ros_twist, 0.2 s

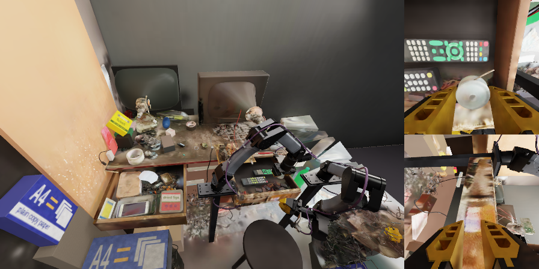R -82 -45 -81, 59 79 -15, 8 13 99, 24. L 65 -97 -21, 14 -5 -99, -1 -100 4, 47. Camera -441 440 729, 78 -9 -62, -11 -99 0

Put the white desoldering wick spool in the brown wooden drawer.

right_twist: {linear: {x: 0.000, y: 0.000, z: 0.000}, angular: {x: 0.00, y: 0.00, z: 0.00}}
right_gripper: {position: 0.023}
left_twist: {linear: {x: 0.002, y: 0.002, z: -0.034}, angular: {x: 0.03, y: 0.01, z: 0.00}}
left_gripper: {position: 0.032}
